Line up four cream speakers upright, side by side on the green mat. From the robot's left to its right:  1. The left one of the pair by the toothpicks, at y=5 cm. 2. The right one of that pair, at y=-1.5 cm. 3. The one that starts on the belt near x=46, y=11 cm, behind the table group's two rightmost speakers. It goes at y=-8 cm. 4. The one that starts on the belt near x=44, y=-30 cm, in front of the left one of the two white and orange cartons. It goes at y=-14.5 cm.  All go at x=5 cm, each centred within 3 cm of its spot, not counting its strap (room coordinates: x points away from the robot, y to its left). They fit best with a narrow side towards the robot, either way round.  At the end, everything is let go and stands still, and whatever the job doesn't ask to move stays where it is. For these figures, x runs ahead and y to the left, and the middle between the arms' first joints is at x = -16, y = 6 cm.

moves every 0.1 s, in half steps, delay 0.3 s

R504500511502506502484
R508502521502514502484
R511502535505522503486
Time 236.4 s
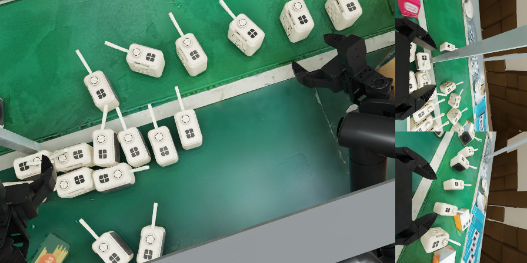C581 R563762342448557564578500563094e597758232 L410732275486560579599503515095e421723159

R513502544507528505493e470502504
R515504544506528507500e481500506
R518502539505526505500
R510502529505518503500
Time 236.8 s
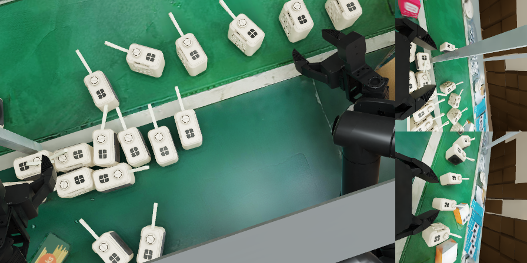C581 R565762348456554572585499553078e592758232 L410732275486560579599503515095e421723159

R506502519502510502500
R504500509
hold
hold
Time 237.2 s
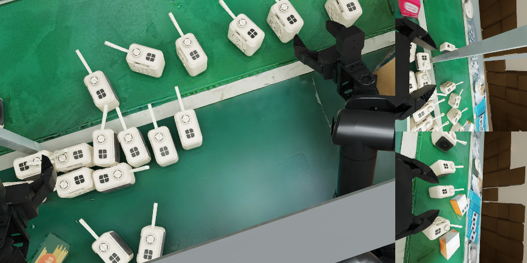C581 R568763355467550580592500539078e589758232 L410732275486560579599503515095e421723159

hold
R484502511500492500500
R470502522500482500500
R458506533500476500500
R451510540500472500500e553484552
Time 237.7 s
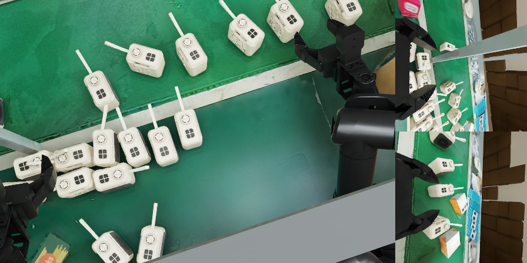C581 R568763356467550580592500538078e590758234 L410732275486560579599503515095e421723159

R459534539500482500500e542486538
R483554538
R481546518
R487532517
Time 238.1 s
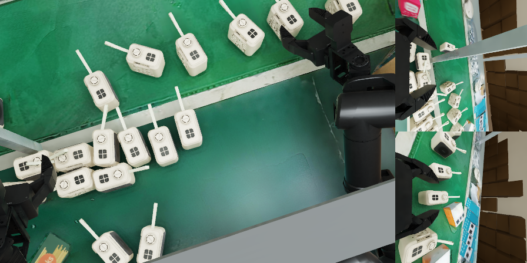C581 R558763362453549573585501553078e595756241 L410732275486560579599503515095e421723159

R486532521e517494515
R490526512e529492513
R503510504499500496460
R502504500500500498460
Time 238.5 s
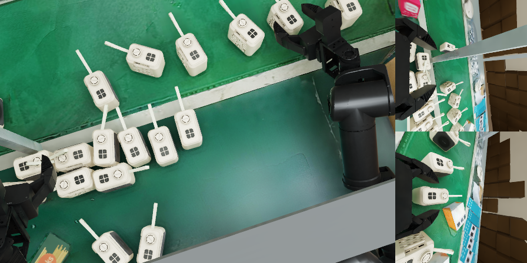C581 R555772368453549573584500554078e596755243 L410732275486560579599503515095e421723159

R500502498500498500460
R502502500500500500460
R502502500500500500460
R500502500500500500460
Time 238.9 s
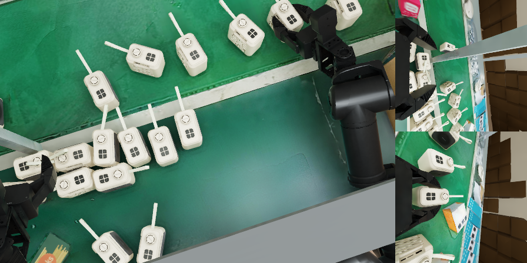C581 R555774369453550573584500554052e599755245 L410732275486560579599503515095e421723159

R502484498
R503468495
R503450495
R504440497
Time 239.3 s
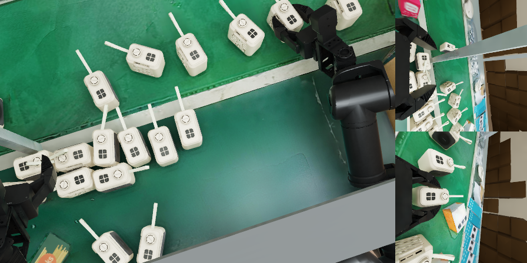C581 R555774369453550573584500554052e599754245 L410732275486560579599503515095e421723159

R502458500e519492513
R500480502e518494509
R504496501
hold
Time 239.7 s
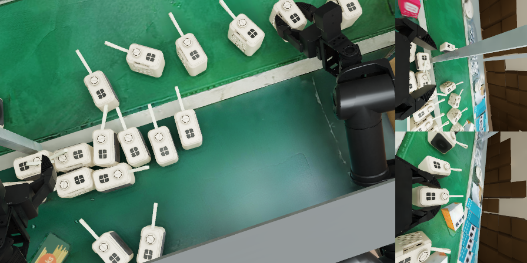C581 R555767368453551572584501554052e600754246 L410732275486560579599503515095e421723159

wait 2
R503498483
R503498465
R506500438500504500490
R508500417
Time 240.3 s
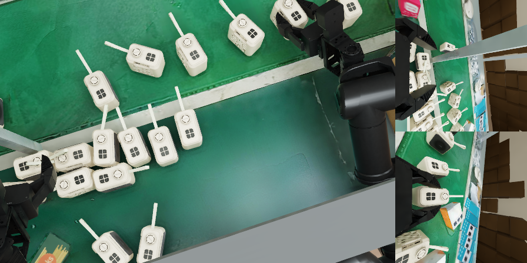C581 R555765367453550573584500554052e602754246 L410732275486560579599503515095e421723159

R510500398500506500490e522514408
R514500389500508500490e524508395
R511500383500506500490
R511500383
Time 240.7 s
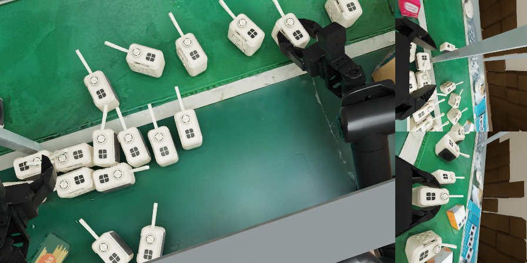C581 R556765353455550574585500552052e604756234 L410732275486560579599503515095e421723159

R513500383500506500490
R515500383500508500490
R508500380500506500490e540444363
R511500382e554420363
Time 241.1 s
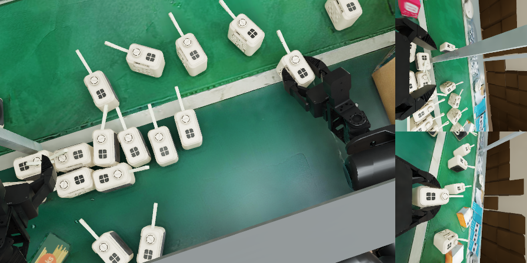C581 R559765330458550576587500548052e608755211 L410732275486560579599503515095e421723159

R512504379498504498490
R512506379498506500490
R508506378496506501490e557346387
R512512375496506499490e567330415
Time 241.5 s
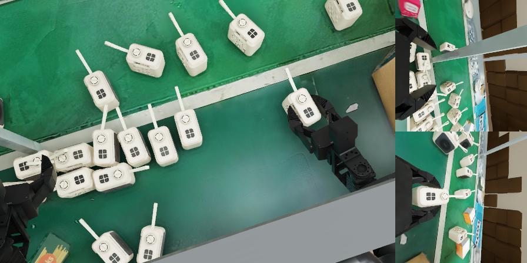C581 R561764306462549578590499544052e615742183 L410732275486560579599503515095e421723159

R507518391
R507532405494502499490
R507538442e540444504
R504540471e548488527
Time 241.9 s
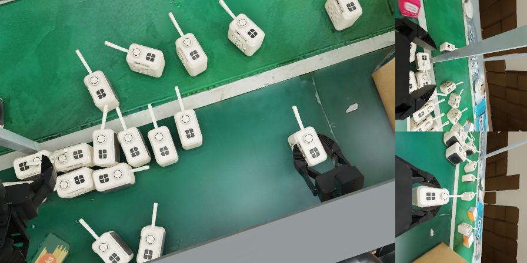C581 R564764283465548581592499540052e624715162 L410732275486560579599503515095e421723159

R500526490
R500512498
R498504500500500502520e537506529
R498500500500500502520e546504538
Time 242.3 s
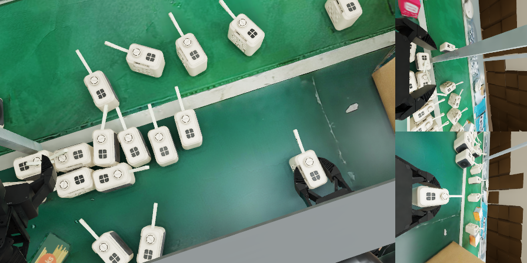C581 R565771273466550580592499539052e632703162 L410732275486560579599503515095e421723159

R498500500500498500517
R500502500500500498508
R506490489e523478514
R512480477e531456514
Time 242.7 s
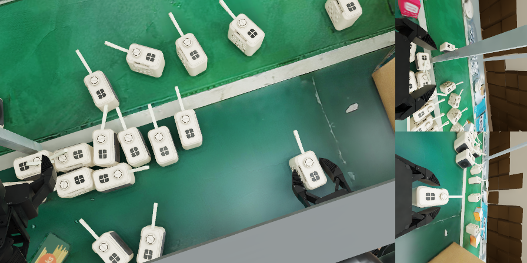C581 R565771273466550580592500539066e637703166 L410732275486560579599503515095e421723159

R522468457
R534454446
R547450450
R556452456
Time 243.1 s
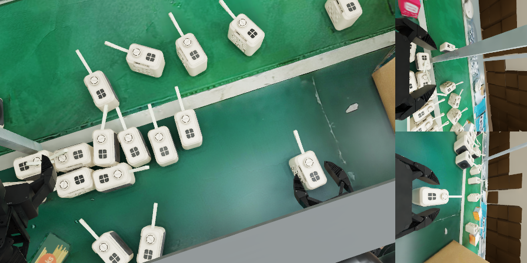C581 R566768270466549580592500539071e641696168 L410732275486560579599503515095e421723159

R547466468
R536480476
R520490488
R509502492e506488511
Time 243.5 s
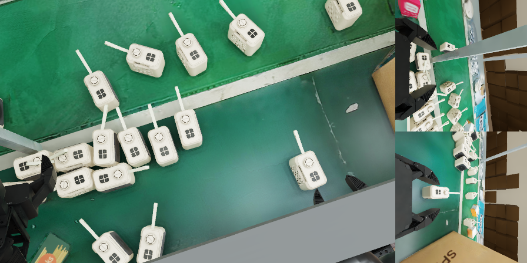C581 R575757261466549580592500539071e643672169 L410732275486560579599503515095e421723159

R504504497e508498509
R502504498
R502502498
hold
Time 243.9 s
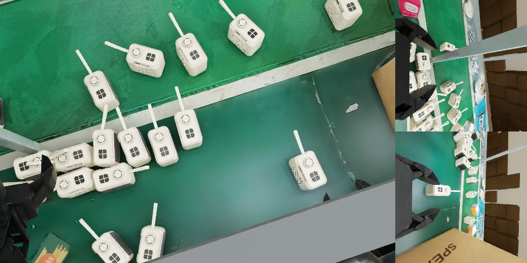C581 R579754259466550580592500539071e642663171 L410732275486560579599503515095e421723159

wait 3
L509496492496502499483
L520492486489502498483
L528484476484502499486e464418483
L536482468479504498493e460390475
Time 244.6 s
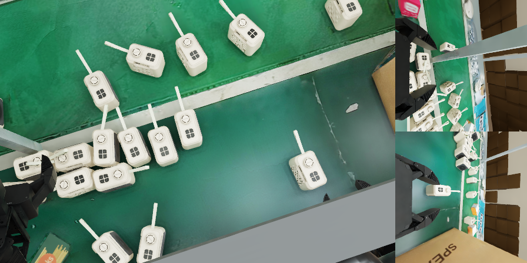C581 R579754259466550580592500539071e643663171 L411732275486561578599503515094e421721158

L541484461473504497500
L547484458471506496500
L549482460469504496500
L551480461469502496500
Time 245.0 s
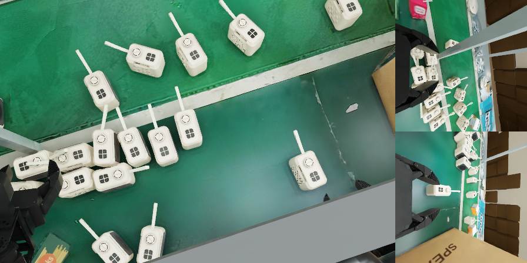C581 R579755259466550580592500539071e643663171 L419728270490570570599502512078e415705156

L555492479473494497500
L559502500474488495500
L558522527481482496500
L548532554491474498500
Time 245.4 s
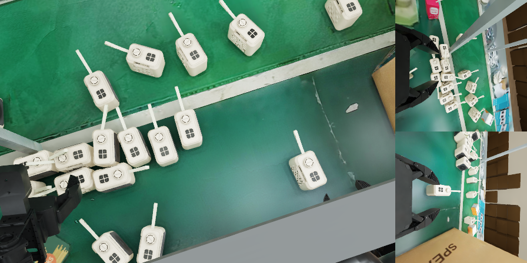C581 R579755259466550580592500539071e643663171 L431724262495584554600499510078e412676157

L545544560495472497500
L542546567497472496500
L542546569499472496500
L541544569500472498500
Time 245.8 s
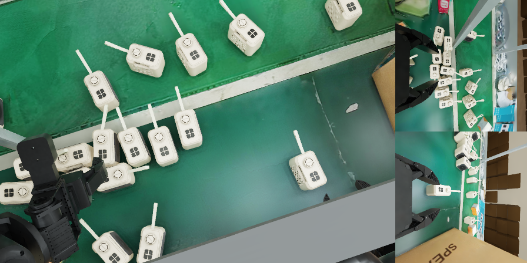C581 R579755259466550580592500539071e643663171 L442727271490589545596497527078e417652170

L541544569500472498500
L541542573502472498500e520524610
L541542573502470498500e518542609
L545544572501470496500
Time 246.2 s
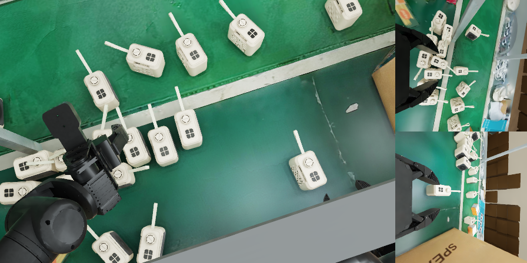C581 R579755259466550580592500539071e643663171 L450735286483589543588494547078e422645192

L546542574501472496500
L542540575502472498500e538562596
L540538576504470497500e539576590
L544544575503470495500
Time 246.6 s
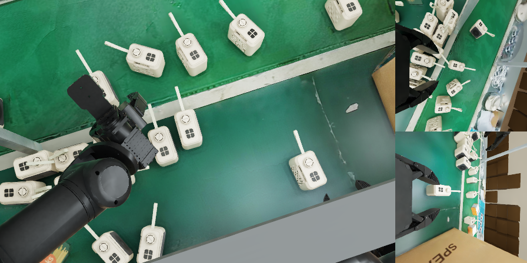C581 R579755259466550580592500539071e643663171 L457742301475588539575492566078e429651214

L544542575504470497500
L542540575504468499500e568580574
L537538570502470498500e566588562
L537540564501472496500
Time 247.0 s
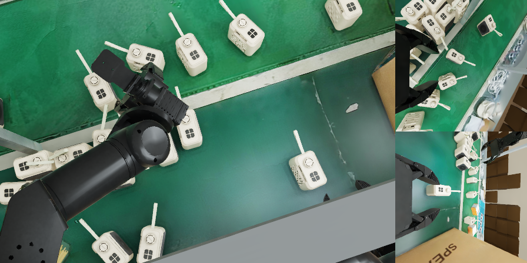C581 R579755259466550580592500539071e643663171 L465750317468588535558489581078e440663233

L527528554504478499500
L523524542502482500500e556560525
L512518528502486498500e536556515
L512518518501490496500
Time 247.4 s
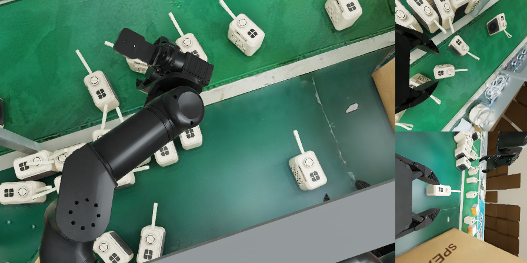C581 R579755259466550580592500539071e643663171 L473757332461587530541487590078e454677245

L506506509
L504502501
hold
hold
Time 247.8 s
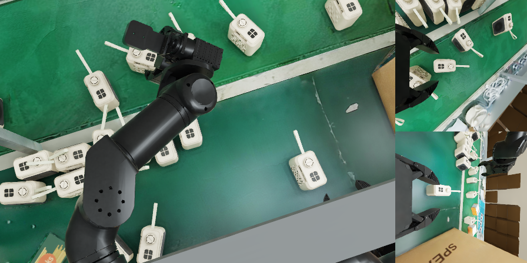C581 R579755259466550580592500539071e643663171 L475760337459587528533486593078e462685249

L499522504498504500500
L497542507498506500500
L487562505
L483566506
L482556504
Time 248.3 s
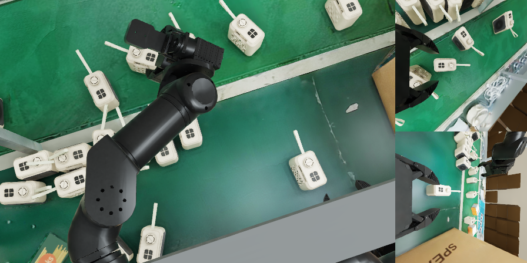C581 R579755259466550580592500539071e643663171 L475762338460587528534486593078e463688249

L488546500
L494524501500500500460
L500510500500500500460
L500500500500500500460
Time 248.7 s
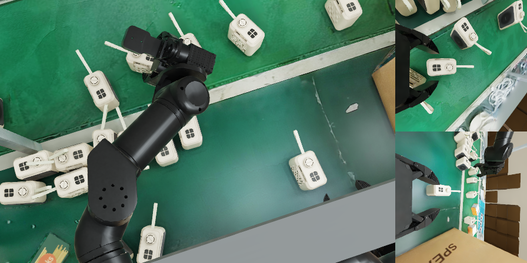C581 R579755259466550580592500539071e643663171 L472773339460587528535487593078e463697248

L500500500500500500460
L500500500500500500460
L500500500500500500460
L502486500
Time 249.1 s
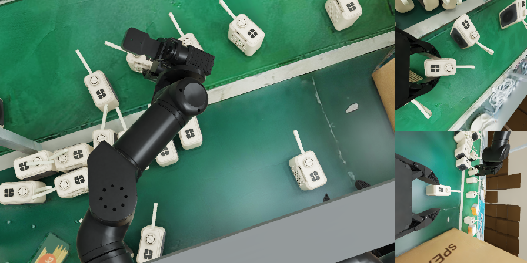C581 R579755259466550580592500539071e643663171 L472775339460587528535486593055e464700247

L505472497
L508448500
L511436502
L511436502
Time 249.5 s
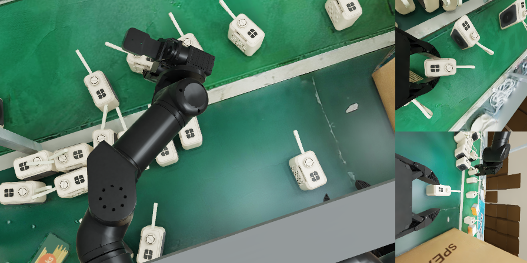C581 R579755259466550580592500539071e643663171 L472774339460587527535487593055e463699247

L510444500
L504468501
L501486504
hold
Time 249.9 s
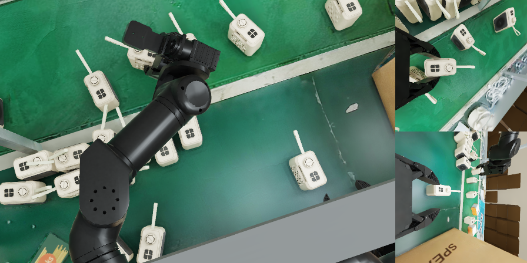C581 R579755259466550580592500539071e643663171 L474763338460587528535487593055e461694248

hold
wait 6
L502482500500504500490
L504466499500508500490
L508436500502514500490
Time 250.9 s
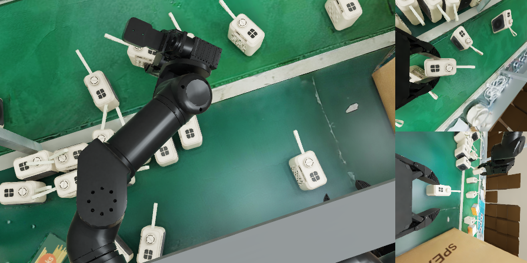C581 R579755259466550580592500539071e643663171 L475760338460587528535487593055e460691248

L512418500500520500490
L525416491500538500490
L536424478500552500490
L542458467500560500490e440450463
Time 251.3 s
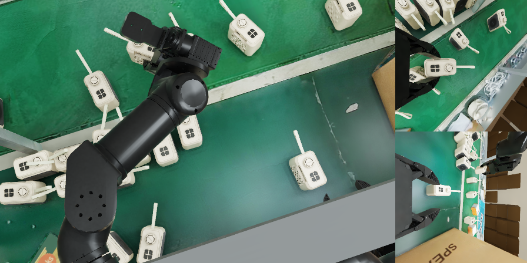C581 R579755259466550580592500539071e643663171 L475752338462587531542487590055e456687246

L546484464500562500490e448462464
L542500457497562505490
L543502461499562504490
L543500461498562502490
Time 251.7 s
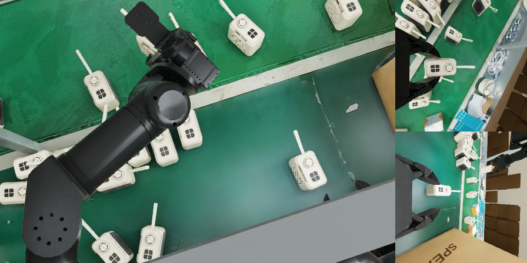C581 R579755259466550580592500539071e643663171 L483740334477587542573487567055e445677240

L541500459498562502490
L539498462501560504490
L541500461501560504490
L543500461501562504490
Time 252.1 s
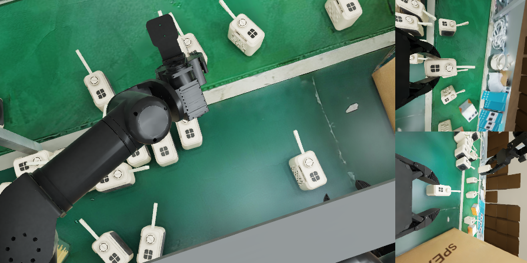C581 R579755259466550580592500539071e643663171 L493740325497588548596489527055e438672235

L541500461501560504490
L540496463501558504490
L540496463501560504490
L543498463500562502490
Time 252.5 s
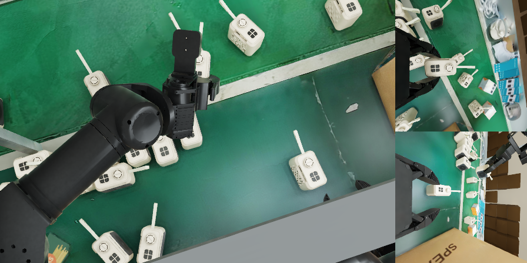C581 R579755259466550580592500539071e643663171 L502741316517588545598492480055e436669232

L543498463502560502490
L547498460502560502490
L550500453500562502490
L548502456502562502490
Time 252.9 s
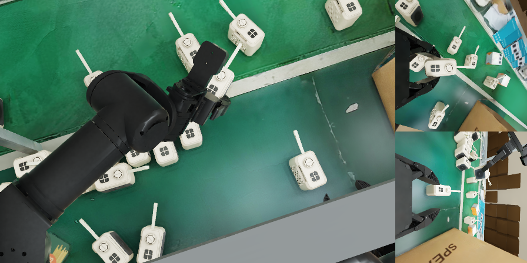C581 R579755259466550580592500539071e643663171 L510740309533588534579494439055e437667233

L546502456502562502490
L546504454502562502490
L546506454502562502490
L543512452502562502490
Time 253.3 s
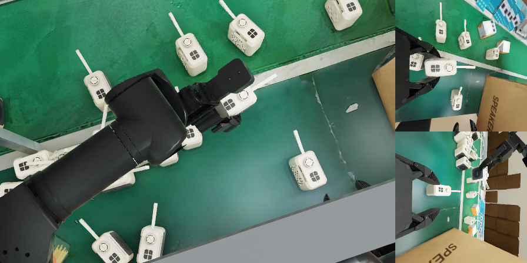C581 R579755259466550580592500539071e643663171 L519740300544588518544496410055e439666234

L541518451502562500490
L538524447500564500490
L538530447500564500490
L538538447500564500490
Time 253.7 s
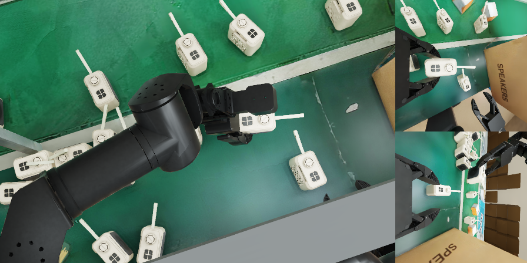C581 R579755259466550580592500539071e643663171 L529741291547588498498499400055e442665236

L536542446500564500490
L536548444500564500490
L537552442498564500490e545562532
L536558438498564500490e551574532
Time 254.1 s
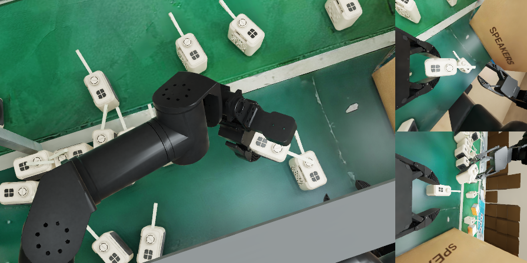C581 R579755259466550580592500539071e643663171 L537747280541588477451500413055e449668241

L540558437497564496490
L529564451498552498490
L520572467498536498490
L518556478495518495490e518668478
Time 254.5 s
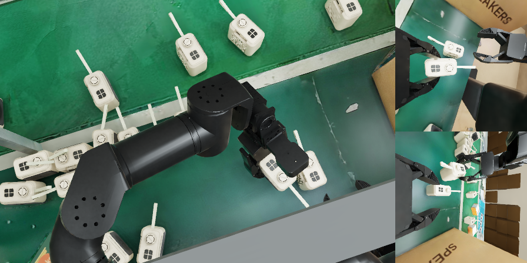C581 R579755259466550580592500539071e643663171 L543757268525589462416500446055e458681247

L523540483493506493490e517624472
L515522493495500495490
L511512492
L505502495498502498522
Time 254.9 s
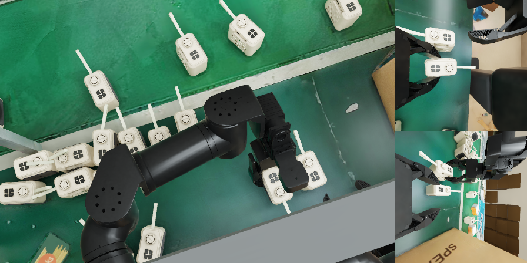C581 R579755259466550580592500539071e643663171 L545770263514589457406499467055e464705246

L503500495500502500522e500496502
L504498497500502500519e501492504
L502498498500502500509
L502488500
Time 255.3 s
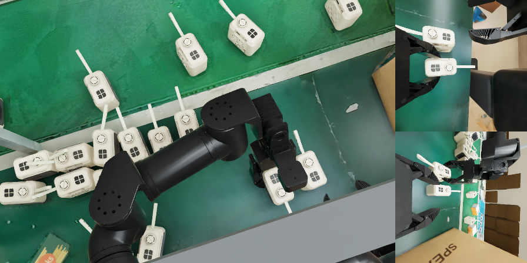C581 R579755259466550580592500539071e643663171 L546772263516588456406500466061e466713244

L500476502
L498454509
L497438515e493446516
L498430519e493436518
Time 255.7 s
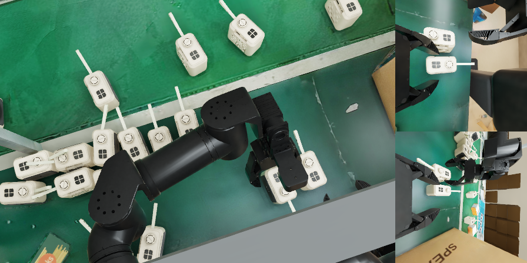C581 R579755259466550580592500539071e643663171 L546770263516588456406500467075e465711244

L492432520
L495448513
L500462508
L500484502
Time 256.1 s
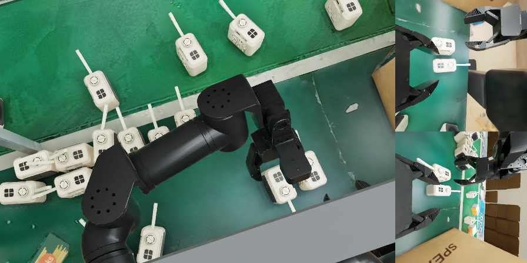C581 R579755259466550580592500539071e643663171 L545758267516588456406501466075e464703247

hold
hold
hold
hold
